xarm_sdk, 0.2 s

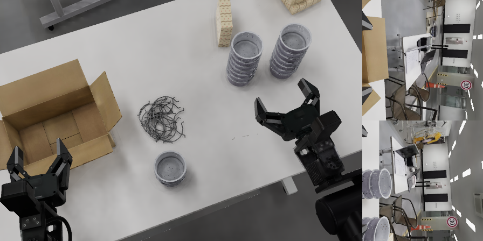R 503 -273 194, 99 16 0, 16 -99 -5, 106. L 484 243 255, 98 -10 -17, -9 -99 6, 76. Camera 152 48 1105, 34 -10 -94, -28 -96 0
right.set_servo_cartesian([503.1, -272.8, 193.6, -86.8, -87.2, -83.9])
right.set_gripper_position(845)
left.set_servo_cartesian([483.8, 242.6, 254.7, 161.3, -79.4, 13.3])
left.set_gripper_position(606)

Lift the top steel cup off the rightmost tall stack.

right.set_servo_cartesian([508.9, -301.2, 189.4, -88.7, -88.2, -80.5])
right.set_gripper_position(797)
left.set_servo_cartesian([490.5, 221.6, 261.5, 167.0, -72.5, 3.7])
left.set_gripper_position(442)
